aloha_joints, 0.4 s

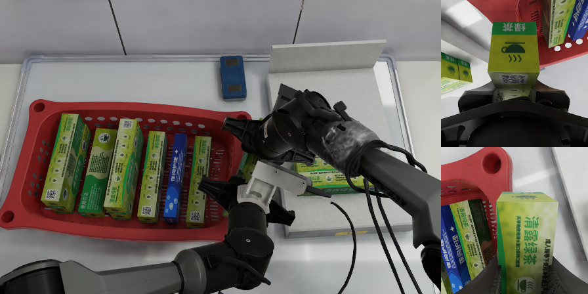R joints 38 103 -76 -2 49 56, 345 -77 146, 25 18 -95, -34 -91 -26, 26. L joints -69 111 -74 61 52 -81, 286 -55 143, 74 -8 -66, 33 91 26, 26. Camera 7 0 868, 43 -1 -90, -3 -100 0
[-1.206, 1.941, -1.291, 1.057, 0.906, -1.421, 0.26, 0.655, 1.790, -1.321, -0.042, 0.858, 0.980, 0.26]

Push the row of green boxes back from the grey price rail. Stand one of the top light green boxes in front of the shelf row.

[-1.202, 1.941, -1.288, 1.058, 0.904, -1.421, 0.55, 0.653, 1.793, -1.328, -0.049, 0.855, 0.981, 0.10]
